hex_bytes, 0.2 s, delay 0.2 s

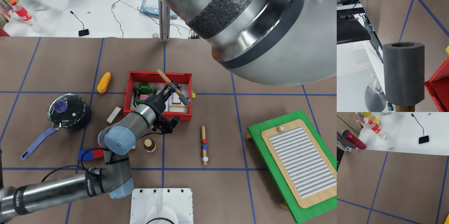R -303 76 419, -47 85 25, 88 41 24, 17. L 26 545 315, 50 38 78, -40 90 -17, 23. Camera 788, 1 93 36, 100 -1 0

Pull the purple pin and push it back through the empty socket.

800800800800800800FED7C77C87B282B80D7B2FFF
